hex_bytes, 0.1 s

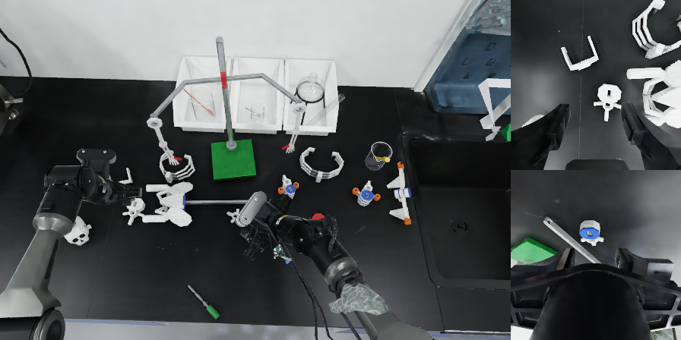R -4 757 260, -48 79 37, -53 8 -84, 46. L -341 740 324, -5 96 29, 100 5 0, 58. Camera 839, 0 88 47, 100 0 0

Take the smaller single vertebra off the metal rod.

8137AE8157C67FF7D884A8048208427E67E283968B
